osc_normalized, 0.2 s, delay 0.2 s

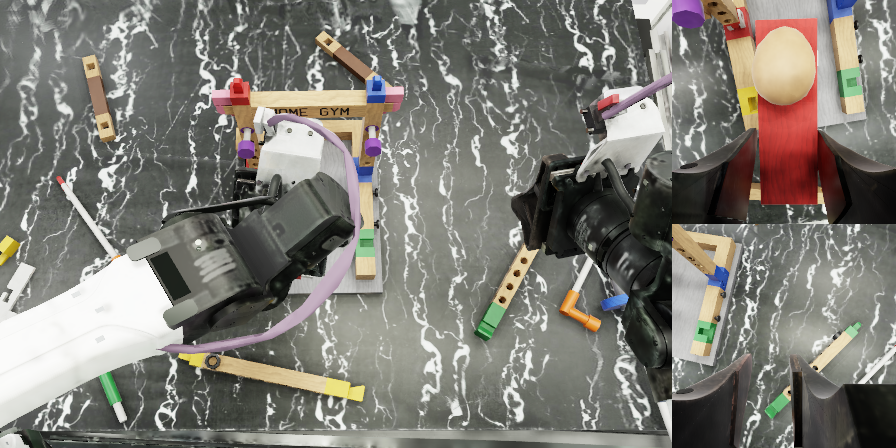R 310 -237 232, 78 27 -56, 26 -96 -10, 30. L 278 25 176, 67 -6 -74, -9 -100 0, 44. Camera 61 -27 803, 34 0 -94, 4 -100 2

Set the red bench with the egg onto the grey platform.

[0.000, 0.000, 0.000, 0.000, 0.000, 0.000, 0.36, 0.049, -0.034, -0.083, -0.007, -0.007, 0.049, 0.31]
